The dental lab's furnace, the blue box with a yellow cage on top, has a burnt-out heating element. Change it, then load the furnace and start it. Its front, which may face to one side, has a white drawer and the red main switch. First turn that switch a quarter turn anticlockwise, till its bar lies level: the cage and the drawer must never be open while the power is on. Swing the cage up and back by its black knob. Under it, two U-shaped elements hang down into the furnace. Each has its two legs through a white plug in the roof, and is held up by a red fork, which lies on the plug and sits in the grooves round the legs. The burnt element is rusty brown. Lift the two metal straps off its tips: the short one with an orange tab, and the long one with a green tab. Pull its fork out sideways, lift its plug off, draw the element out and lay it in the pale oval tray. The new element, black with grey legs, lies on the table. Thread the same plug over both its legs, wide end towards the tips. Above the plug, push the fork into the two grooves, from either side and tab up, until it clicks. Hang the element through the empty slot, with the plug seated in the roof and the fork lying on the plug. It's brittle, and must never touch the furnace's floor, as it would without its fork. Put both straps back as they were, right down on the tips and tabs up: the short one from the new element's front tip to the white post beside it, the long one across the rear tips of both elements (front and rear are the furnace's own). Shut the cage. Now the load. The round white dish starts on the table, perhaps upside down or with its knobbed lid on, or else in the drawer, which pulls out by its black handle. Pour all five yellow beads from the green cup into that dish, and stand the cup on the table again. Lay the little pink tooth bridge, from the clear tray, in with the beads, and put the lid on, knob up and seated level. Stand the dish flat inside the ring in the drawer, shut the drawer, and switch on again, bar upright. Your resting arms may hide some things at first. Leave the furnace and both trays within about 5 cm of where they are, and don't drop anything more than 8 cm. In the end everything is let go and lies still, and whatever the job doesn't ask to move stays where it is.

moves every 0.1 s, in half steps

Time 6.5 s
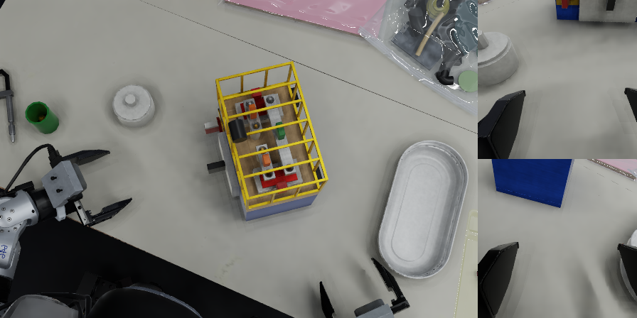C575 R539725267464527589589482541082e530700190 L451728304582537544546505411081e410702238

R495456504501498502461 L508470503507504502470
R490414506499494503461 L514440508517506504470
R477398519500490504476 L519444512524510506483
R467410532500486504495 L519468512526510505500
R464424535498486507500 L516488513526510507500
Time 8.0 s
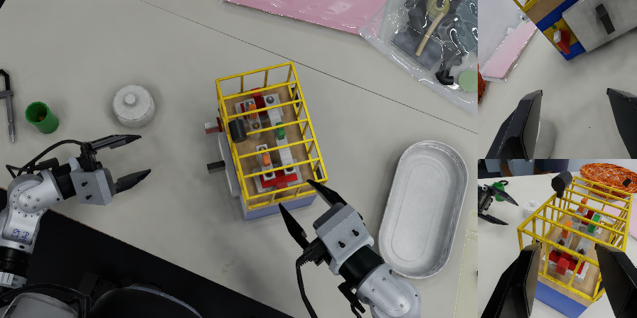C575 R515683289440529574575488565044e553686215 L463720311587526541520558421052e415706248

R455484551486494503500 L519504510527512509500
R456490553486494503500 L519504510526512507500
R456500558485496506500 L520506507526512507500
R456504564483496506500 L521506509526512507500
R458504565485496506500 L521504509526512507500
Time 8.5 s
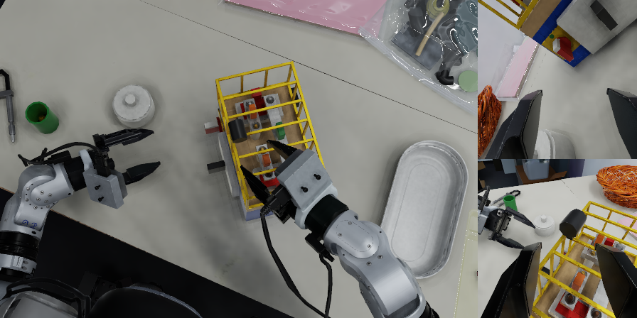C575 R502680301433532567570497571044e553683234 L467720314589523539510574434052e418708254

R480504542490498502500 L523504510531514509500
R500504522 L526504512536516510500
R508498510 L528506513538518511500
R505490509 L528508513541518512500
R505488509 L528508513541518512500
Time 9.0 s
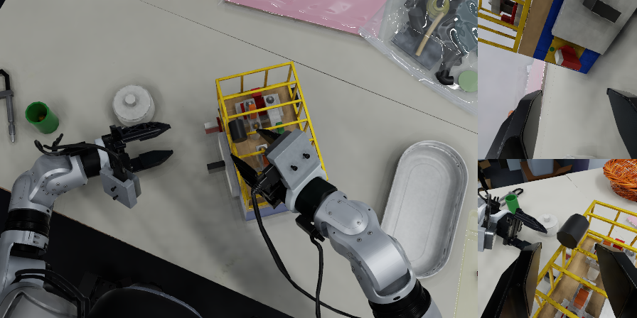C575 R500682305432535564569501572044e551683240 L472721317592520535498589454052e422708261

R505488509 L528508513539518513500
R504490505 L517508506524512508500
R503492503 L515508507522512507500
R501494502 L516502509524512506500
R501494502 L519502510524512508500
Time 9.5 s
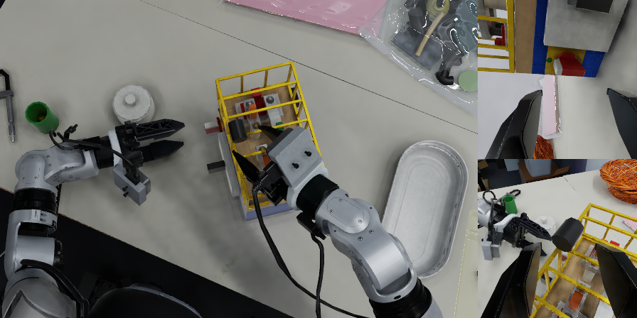C575 R501681305433535566570500572044e551682240 L477722319594518529488597478052e426706269

L510502505515508505500
L510502505515508505500
L514498508517508504500
L517500511522510507500
L516500513522508507500
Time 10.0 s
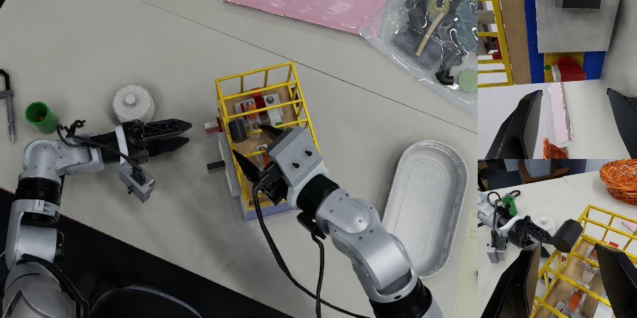C575 R501681306433534566570500571044e551682240 L480723320595518525483598492052e426704272

L510500509515506505500
L506496504507502502500
L503494503
L504492505
L504490505
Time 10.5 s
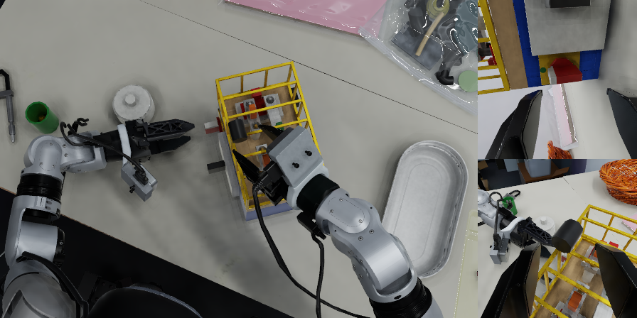C575 R501681306433534566570500571044e551682240 L480724320595520525481598496052e426704273

L504490505
L503492503
L503494503
L501496502
hold
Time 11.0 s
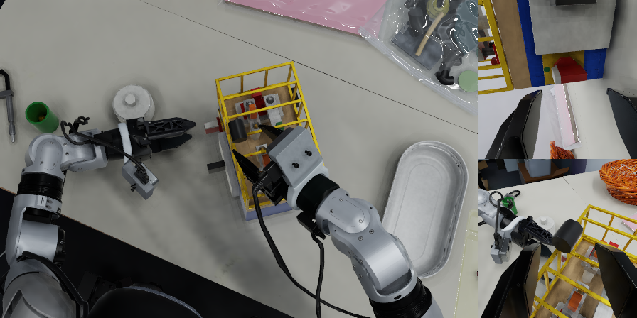C575 R501681306433534566570500572044e551682240 L481723321595519525481598497052e427703273

hold
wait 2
R497504503 L509502501
R494506507499502498500 L519502504501500497500
R490508512 L526504505
R488512513 L526508505
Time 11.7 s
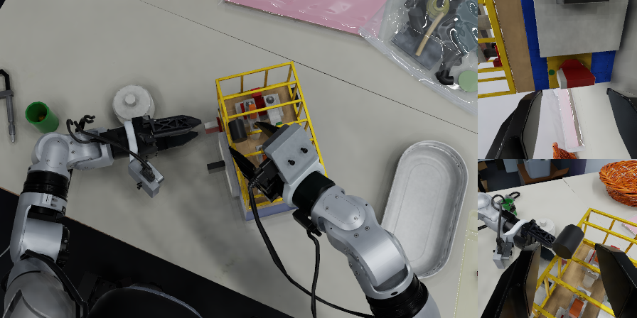C575 R499681307433534566570499571044e550683242 L484722322595517525484599497052e428704274

R490514512 L521510505
R490512512 L517510504
R490510512 L516510502
R490508512 L518508502
R490510512 L518508502
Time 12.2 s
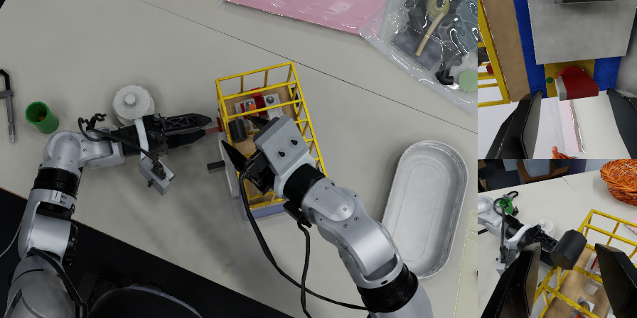C575 R497683309433535566570500571044e548683244 L487723323595517525484599497052e431704275

R493508509 L513508501
R495506504 L506508500
L504506499
L504504499
L504502499
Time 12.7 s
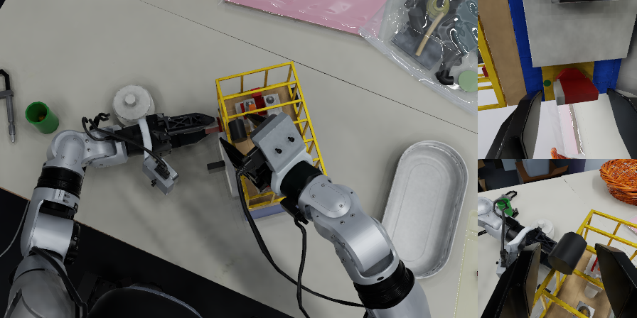C575 R496684310434535566571500571044e547684245 L488724323595517525483599497052e432704276

L504502499
hold
hold
L502500499501502502469
L502500499500502500469
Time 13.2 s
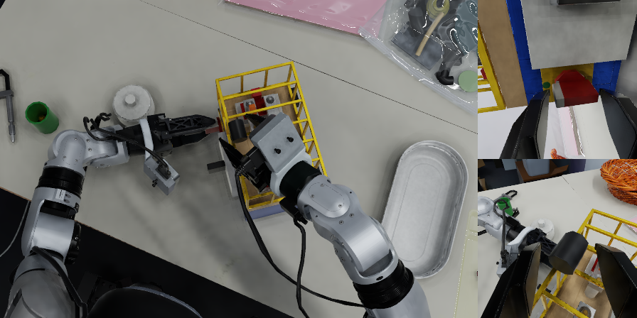C575 R496684310434535566571500571044e547684245 L489724323595517525483598497037e432704276

L499500498500500500482
L500502500500500500488
L500500500500500500488
L499502498500500500488
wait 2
L499502498467496493490
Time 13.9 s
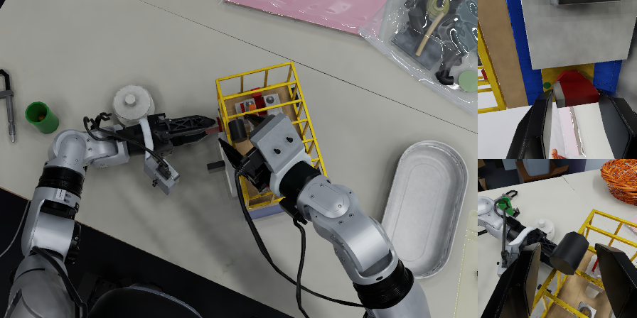C575 R496684310434535566570499571044e547684245 L489724323595517525483598496034e432704276

L499502498436492488490
L499500498414488483490
L499500498411486485490
L499500498411486485490
L497498499410486483490
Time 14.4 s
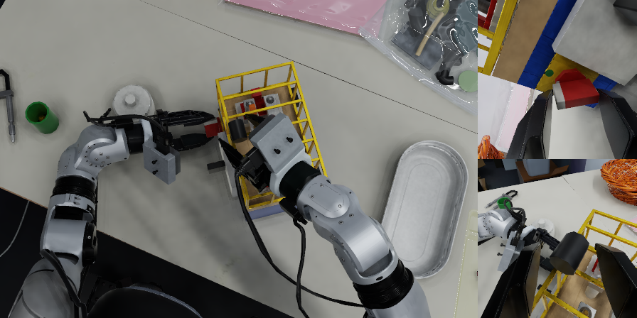C575 R496684310434535566570499571044e547684245 L489724323595522523497579439034e438707274

L497498499408486484490
L499500498408486484490
L499500498408484484490
L499500498409482486490
L499500498426484490490
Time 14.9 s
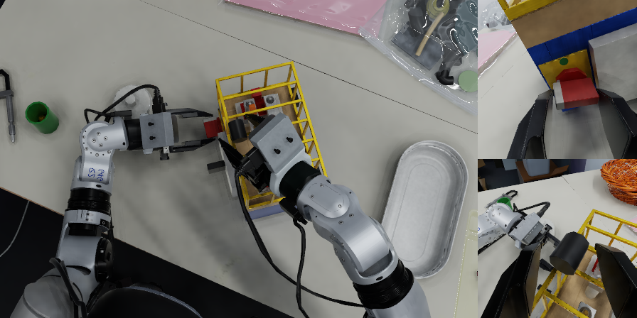C575 R496684310434535566570499571044e547684245 L489724323595526518512523403033e442710269

L499500498443488492490
L499500498453490494490
L499500498455490494490
L500500500471494496490
L500500500484498498490e493498503
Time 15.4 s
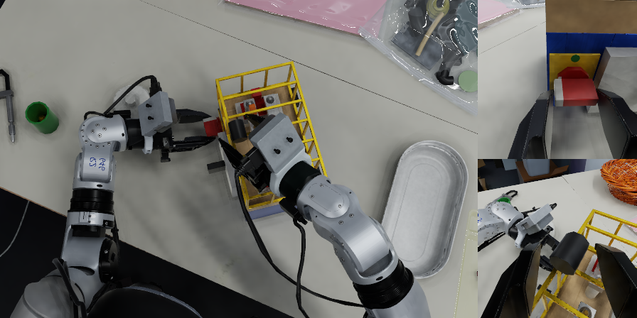C575 R496684310434535566570499571044e547684245 L489725323595527517520492402033e444710269

hold
hold
hold
hold
hold
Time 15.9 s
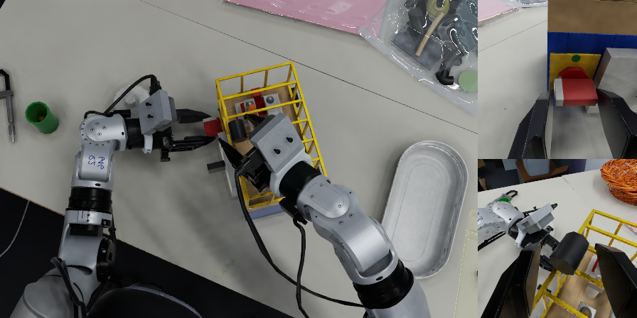C575 R496684310434535566570499571044e547684245 L489724323595527516519490402033e443710269

L502500499483500496490
L502500499469500492490
L502500499474500493490
L502498499488500496490
hold
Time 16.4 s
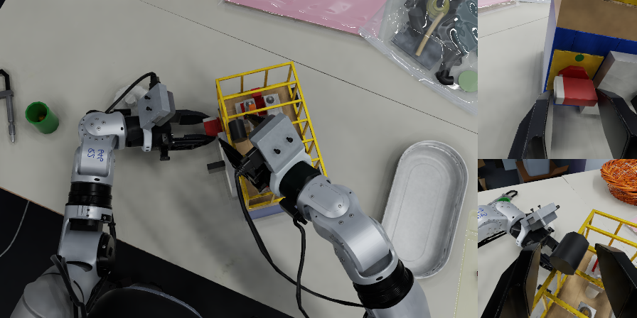C575 R496684310434535566570499571044e547684245 L489725323596526513519476405033e443709271

hold
hold
L500498500486500497490
L502498499471500492490
L502498499462500489490
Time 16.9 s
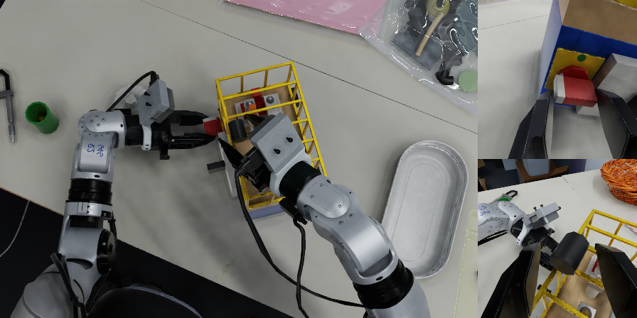C575 R496684310434535566570499571044e547684245 L489725323596525510519466408032e443708272

L502498499459500488490
L500498500474500493490
L500498500488500496490
hold
hold
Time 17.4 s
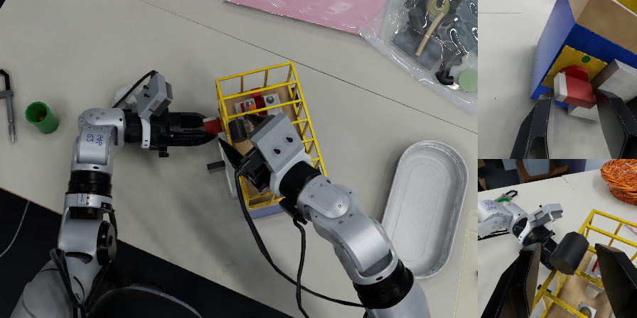C575 R496684310434535566570499571044e547684245 L489725323597523507517452414031e443707274

hold
R500500500500500500471 L501498502502500499514
R500500500500500500471 L501498502502500499512
R500500500500500500484 L500498500502500499508
R500500500500500500486
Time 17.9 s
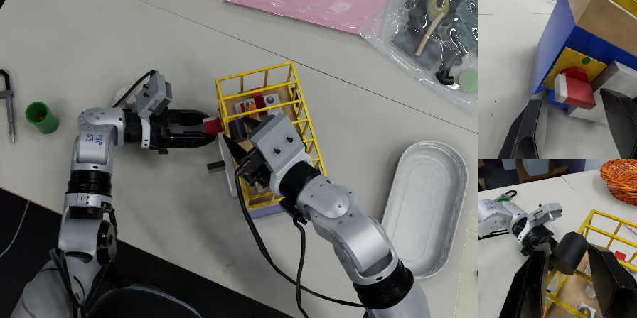C575 R496684310434535566571499571030e547684245 L489725323597522507517451414041e443707275

R500500500500500500486
R500500500500500500486
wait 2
R524480506498506511490 L493494498508500510500
R545460513493512522490 L487486499518498519500
R545462513493512522490 L489488498515498518500
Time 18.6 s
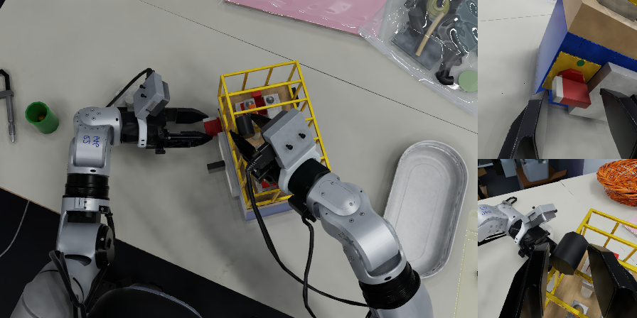C575 R499681311433533567572504570030e548683245 L487723323597525508519457412041e443707273

R555464515493514522490 L487478501520496518500
R565462518493516526490 L485468501524496519500
R555468515495514521490 L487474501519496516500e474502495
R560474518494516524490 L489466498521498516500e471498496
R572476522492518524490 L494452490523500515500
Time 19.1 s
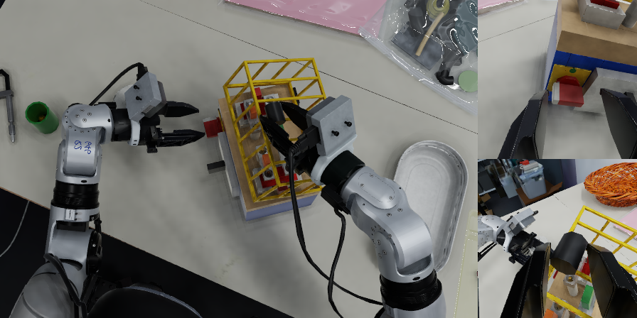C575 R510675314434525571575521563028e550681243 L484716323592535515525476406041e439708272

R562480517495516521490 L498460490519500510500
R563488519494516519490 L505458479517500511500
R565494520493518522490 L511454468518500513500
R567494519493516522490 L511454466518502513500
R567502519493518522490 L511454462518502513500e481490507
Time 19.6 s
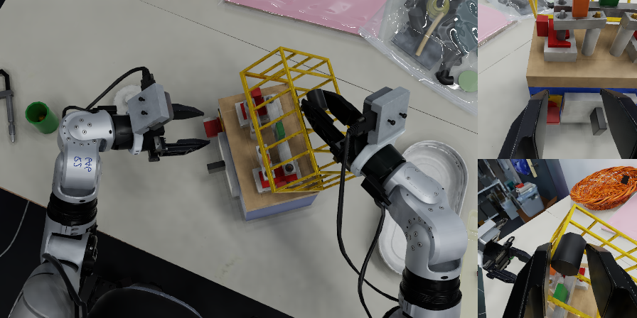C575 R522672317437518576576537554027e551680242 L487704316590539518523493403041e437708272

R569508519493518522490 L514452458518502513500e480486516
R564508516493516522490 L517452459514502510500
R567518517493518522490 L512474474506500504500
R562522517493516522490 L502494493
R557522515493514520490 L496502506
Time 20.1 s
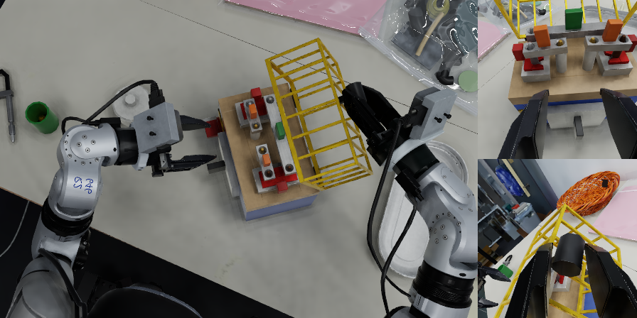C575 R535675321444512582575550544025e551680242 L490697309589542518519502402041e435706274

R535516508494508513490 L495502508
R524516506495506510490 L495502508
R519514506497504510490 L495502508
R521514505497504510490 L497502508
R517514504497502510490 L496502506
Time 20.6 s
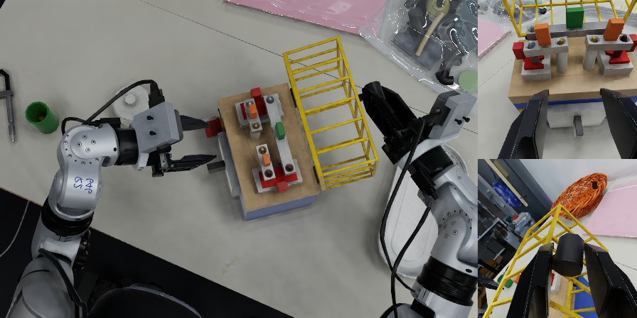C575 R542678322448510585572558538024e550680243 L490697310589542519520501402041e435706274

R516512502498504507490 L496500506
R514512503498504505490
R517512504498504505490
R519514504498504505490
R516512502
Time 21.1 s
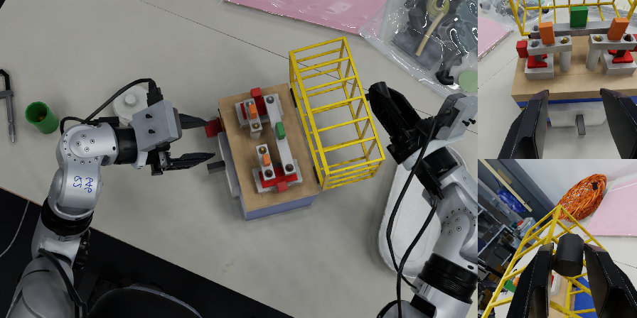C575 R544680323448506585568564537024e550680244 L489697310589542520521501402041e435706274

R511508502
R507506502
R507506502
R507506502
R507506502
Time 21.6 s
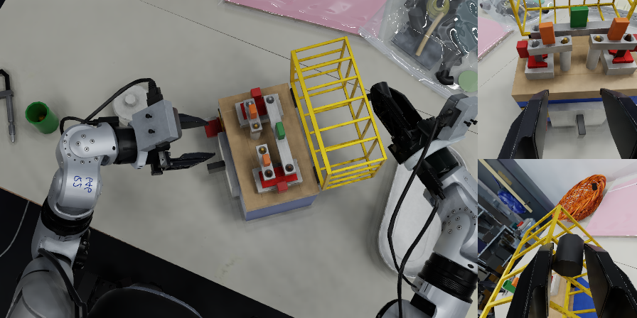C575 R545680323448506585567564537024e550680244 L489697310589542520521501402041e435706274

R504504500
R504504500
R503504501
hold
hold
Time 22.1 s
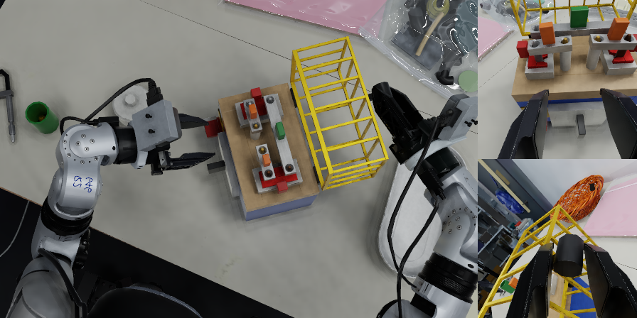C575 R545681323449507586569563536024e550680244 L489697310589542520521501402041e434705274

hold
hold
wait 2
Le474488504
Le446474505
L505502492e432464507
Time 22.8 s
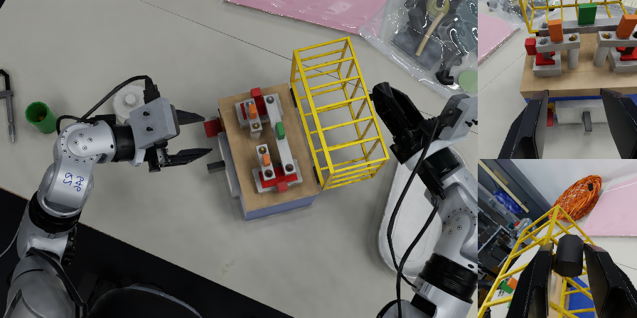C575 R546681323449507586569563535024e550680244 L488697312587543522523503403041e429703275

L510502488497506497500e433458504
L503500492e432448502
Le430438503
L495498504e439436502
L496498506497494497500
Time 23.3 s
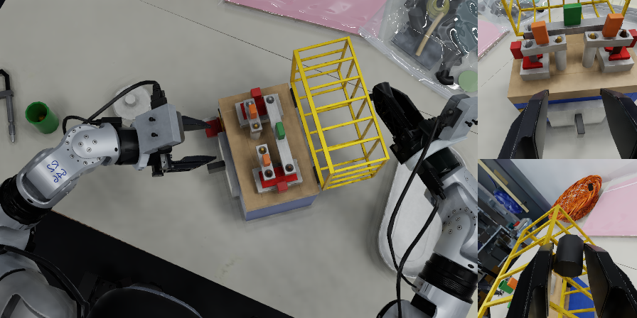C575 R546681323449507586569563535024e550680244 L490698309589543517518503402041e418694276

L495498508497492497500
L492498512497492499500
L491498510498494501500
L495500504
hold
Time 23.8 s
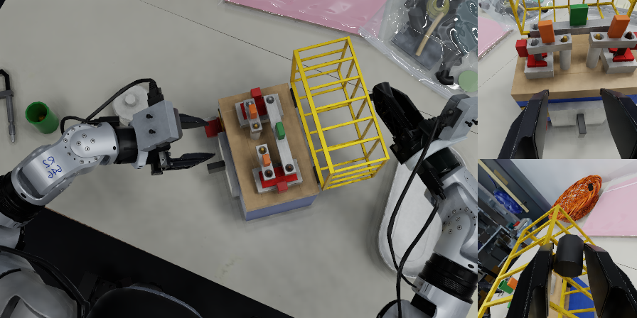C575 R546681323449507586569563535024e550680244 L489698310588542519521501402041e417692277

R500500500498500501516 L522490485504496500500
R500500500498500501516 L546482470507496502500
R497498499501500502511 L562480455508496503500
R497494497 L562490459507496506500
R497494499 L554500469505496507500
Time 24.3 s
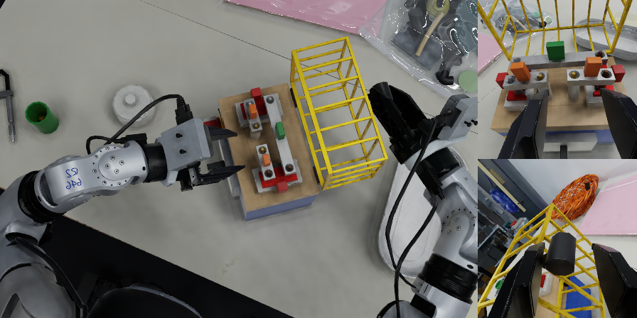C575 R546682324451509587571562534039e550680244 L499693305589540524524506403041e424694281

R497496499 L545506477505498507500
L530506484503498507500
R506496489 L521508494502500506500
R512496481 L517512500
R515496477 L515512505
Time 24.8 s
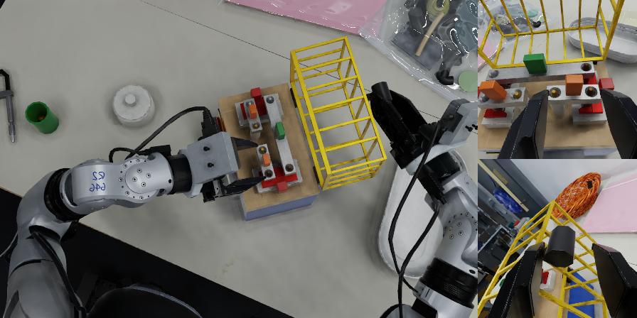C575 R546682322450508586569564534039e550680242 L507694302587542525524508403041e433695284

R514492482 L515504505
R515490484 L512504504
R515490484 L512504504e500494504
R515492484 L512502504e502492506
R513492484 L512502504
